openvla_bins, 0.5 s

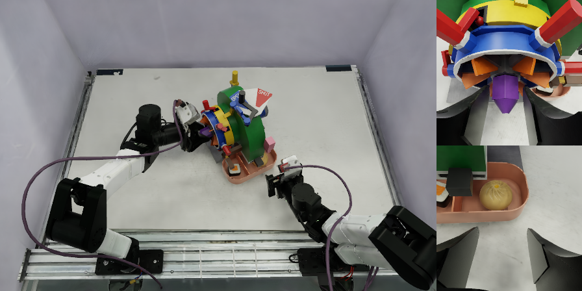R 189 89 989, -32 -66 68, 93 -37 8, 62. L -46 -42 950, 87 -25 43, 44 77 -45, 43. Camera 971, -2 -51 -86

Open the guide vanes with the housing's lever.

156 96 103 127 145 138 172 102 137 115 126 128 130 133
